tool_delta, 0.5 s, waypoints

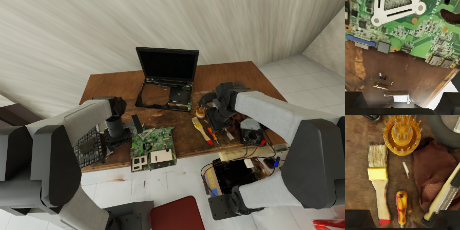R 211 536 270, -7 98 20, 94 0 34, 31. L -289 544 200, -16 98 -15, 46 -7 -89, 40. Camera 587, 0 82 57, 100 1 0

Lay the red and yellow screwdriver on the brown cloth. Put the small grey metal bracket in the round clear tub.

R500500500500500500501 L499495497507500501500
